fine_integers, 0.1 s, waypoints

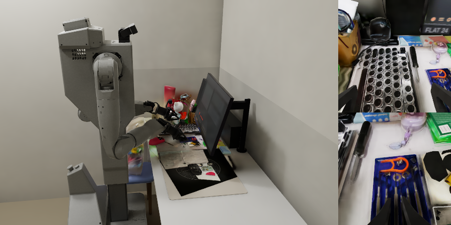R 477 98 22, 82 8 -56, 3 -99 -10, 13. L 440 235 131, 92 -3 -38, -2 -100 2, 89. Camera 113 -1745 893, 13 93 -34, 99 -14 0
47710,9777,2171,-26890,356,-14107,1324,44021,23496,13126,25887,-51,17270,8921

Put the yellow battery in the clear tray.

47600,9816,2061,-26866,175,-14071,916,44021,23496,13126,25887,-51,17270,8921
